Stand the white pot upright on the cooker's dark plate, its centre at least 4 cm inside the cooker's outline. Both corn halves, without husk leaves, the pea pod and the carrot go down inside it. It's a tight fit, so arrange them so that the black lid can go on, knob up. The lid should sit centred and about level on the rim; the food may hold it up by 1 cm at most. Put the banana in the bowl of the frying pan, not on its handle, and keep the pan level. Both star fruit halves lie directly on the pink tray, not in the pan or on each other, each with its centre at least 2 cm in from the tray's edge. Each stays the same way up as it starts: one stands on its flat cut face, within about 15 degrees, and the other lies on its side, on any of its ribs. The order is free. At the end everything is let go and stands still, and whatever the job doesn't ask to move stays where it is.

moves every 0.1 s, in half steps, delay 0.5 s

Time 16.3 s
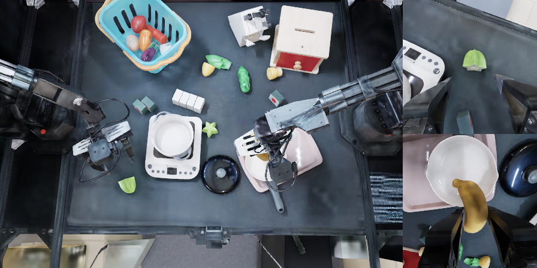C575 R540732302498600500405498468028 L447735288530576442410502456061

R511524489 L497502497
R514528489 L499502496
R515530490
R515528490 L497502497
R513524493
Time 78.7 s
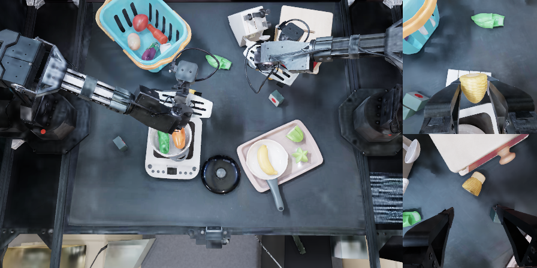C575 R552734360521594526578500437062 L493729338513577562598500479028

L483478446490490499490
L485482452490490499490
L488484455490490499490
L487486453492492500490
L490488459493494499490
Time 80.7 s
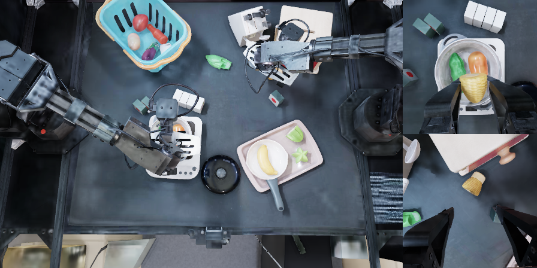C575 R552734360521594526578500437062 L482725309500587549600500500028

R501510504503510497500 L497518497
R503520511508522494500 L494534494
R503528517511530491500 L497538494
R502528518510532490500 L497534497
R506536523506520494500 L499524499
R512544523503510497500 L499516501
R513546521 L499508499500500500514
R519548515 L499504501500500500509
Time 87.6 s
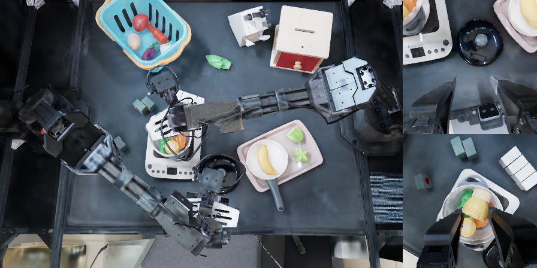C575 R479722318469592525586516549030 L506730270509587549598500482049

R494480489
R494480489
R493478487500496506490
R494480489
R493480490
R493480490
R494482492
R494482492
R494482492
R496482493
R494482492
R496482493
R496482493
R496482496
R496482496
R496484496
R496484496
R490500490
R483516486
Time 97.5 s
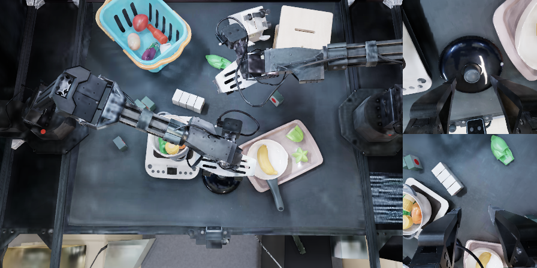C575 R518713343466591524585518550039 L517744287501600500598499482049

L493526507500500506500
L492526509500498508500
L493526510501498507500
L496524510500498506500
L497522509
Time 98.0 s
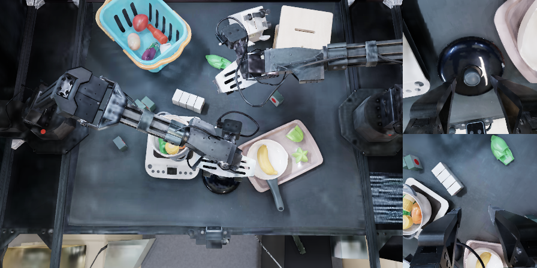C575 R518713343466591524585518550039 L517746286501600500598498482049

L496522510
L494522509
L497522509
L494522509
L494522509
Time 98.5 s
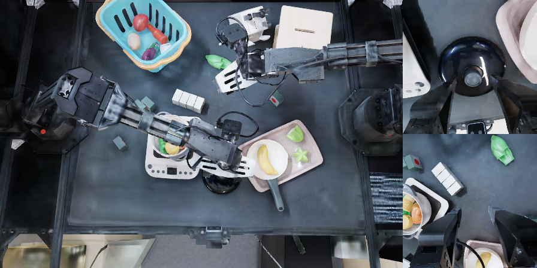C575 R518713343466591524585518550039 L516746286501600499598499482049

L494522509
L494522509
L497522509
L497518506
L499512504
L497510503
L497508503
L500508503
L500508503
L499508501
L499506501
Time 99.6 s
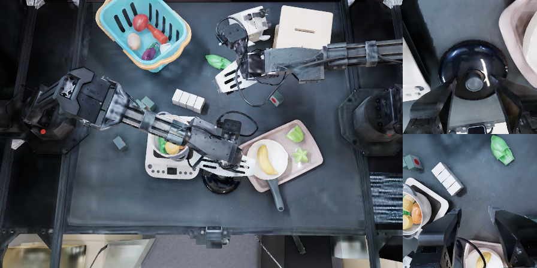C575 R518713343466591524585518550039 L516748287499600499598501483049

L497508503
L497504503501500501460
L499500501501500501460
L499500501501500501464
L499504501500500503476
L499506501500500503480
L497506500500500503480
L499506499501500501480
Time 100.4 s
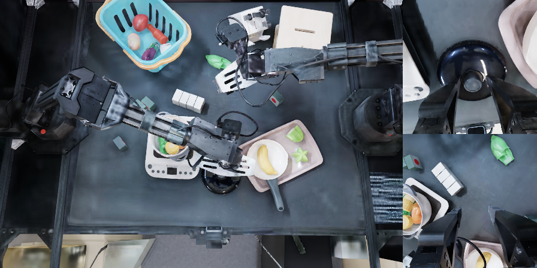C575 R518713343466591524585518550039 L516748287500600499598500483030

L499506499
L499506499
L499506499
L500498500
L499490501
L499482499
L503474494
L504454487
L504434479
L487426465
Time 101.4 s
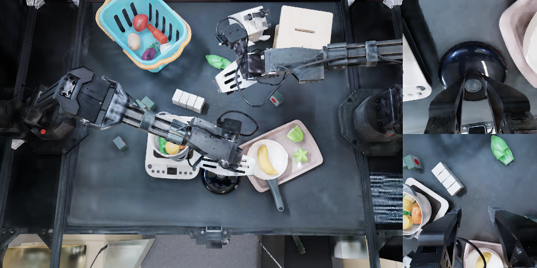C575 R518713343466591524585518550039 L515747288498600500598502482021

L471426449497500494490
L457434441497502494490
L447446442
L440448452
L435448464
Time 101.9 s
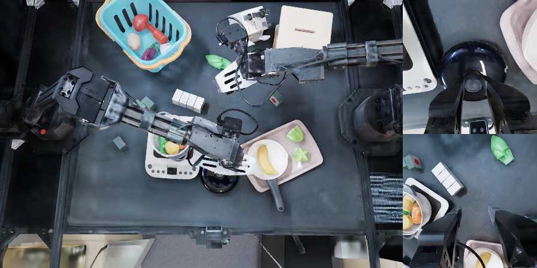C575 R518713343466591524585518550039 L514741287496600501599504483021

L433450488
L432452506
L439456527
L447458543
L452464554
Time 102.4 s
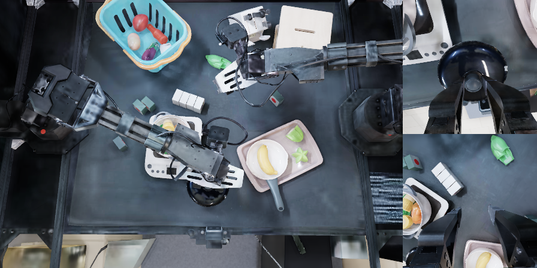C575 R518713343466591524585518550039 L504731277498600500598502482021

L458470565
L462474570
L464476568
L476484544
L476490538
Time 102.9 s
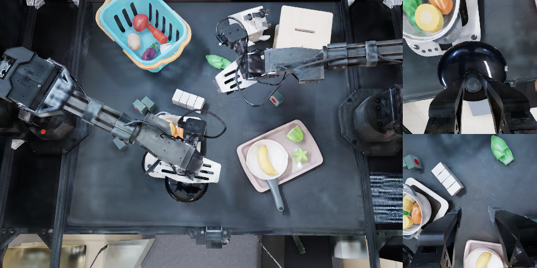C575 R518713343466591524585518550039 L491722282498600500598501482021

L479492536
L478492537
L483494534
L486504526
L489512517
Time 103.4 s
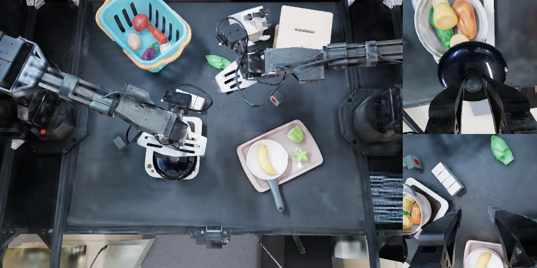C575 R518713343466591524585518550039 L485717294499600499598501482021

L492514514
L493514513
L494514514
L493514513
L493514513
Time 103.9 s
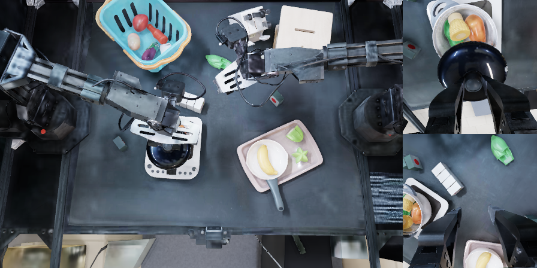C575 R518713343466591524585518550039 L481716301499600499598501482021

L496510507
L499506504
hold
hold
hold
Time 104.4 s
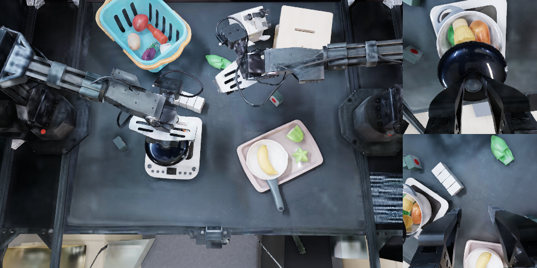C575 R518713343466591524585518550039 L480718303499600499598501482021

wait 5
L503506523
L507512544
L509518545
L509524537
L503530517
L501532507
L500526500
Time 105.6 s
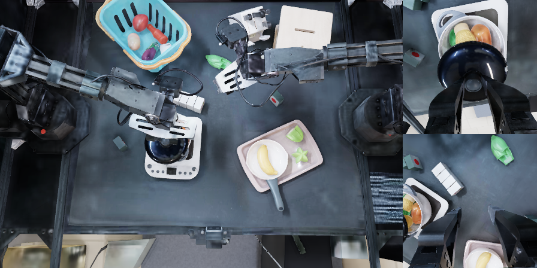C575 R518713343466591524585518550039 L480719307499600499598501482021

L501516499
L500510500500500500520
L500508497500500500520
L499508499501500501517
L499506499
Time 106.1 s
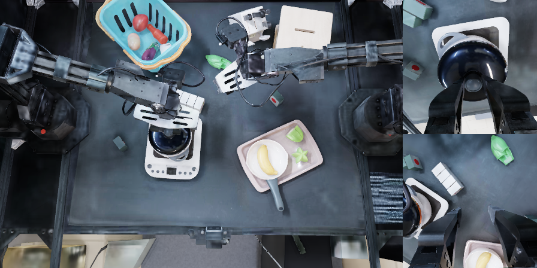C575 R518713343466591524585518550039 L481725311499600499598501483021

L499506499
L497504497
L500504497
L497504497
L497504497
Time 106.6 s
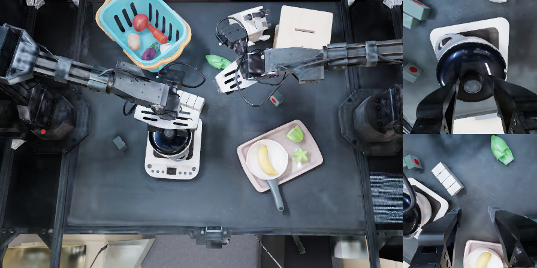C575 R518713343466591524585518550039 L481725311500600499598500482040

L497478497
L500452497
L496432501
L493420507
L475438526
L459458541
L448478553
L444490551
L461496534
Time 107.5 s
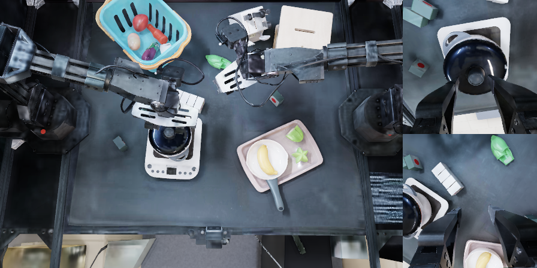C575 R518713343466591524585518550039 L479718312497600500598503482040

L463498529
L465498527
L465498530
L476500521
L480500517
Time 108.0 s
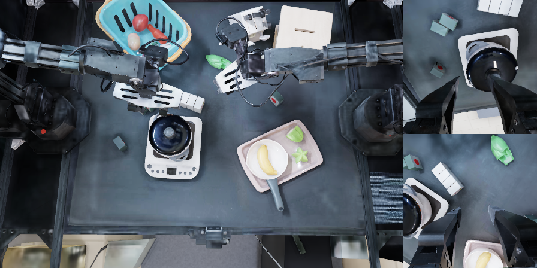C575 R518713343466591524585518550039 L470712321499600500598501482040

L483500514
L483500514
L485500513
L486500511
L486500511
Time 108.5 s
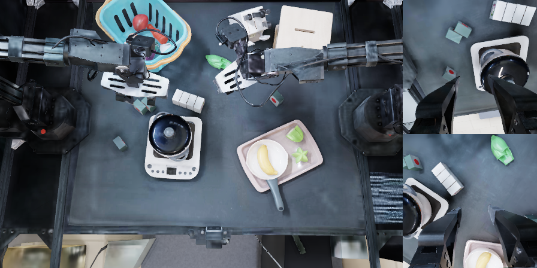C575 R518713343466591524585518550039 L463712327499600500598501482040

L486502511
L489502509
L494502506
hold
hold
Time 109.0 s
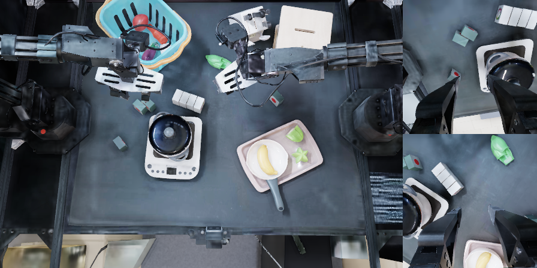C575 R518713343466591524585518550039 L460712330499600500598501482040

hold
hold
hold
hold
hold
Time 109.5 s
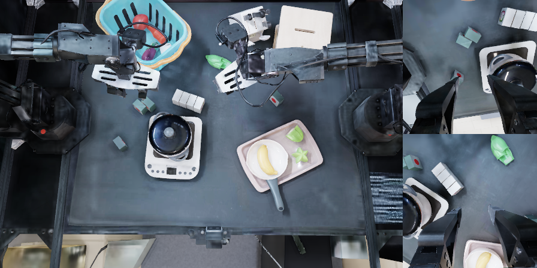C575 R518713343466591524585518550039 L459712331499600500598501483040

hold
hold
hold
hold
hold
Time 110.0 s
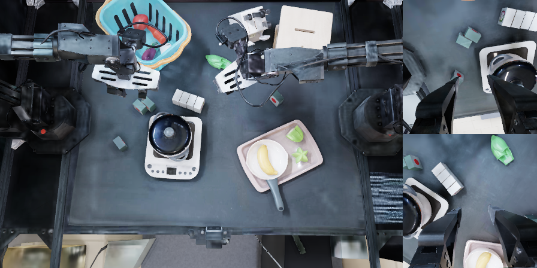C575 R518713343466591524585518550039 L459712331499600500598501483040

hold
hold
hold
hold
hold
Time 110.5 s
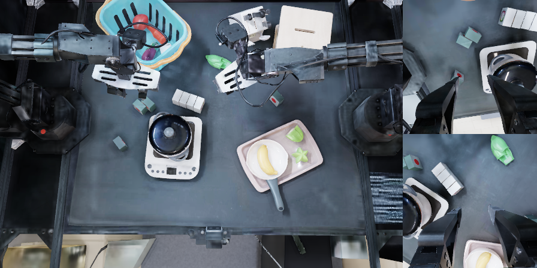C575 R518713343466591524585518550039 L459712331499600500598501483040

done
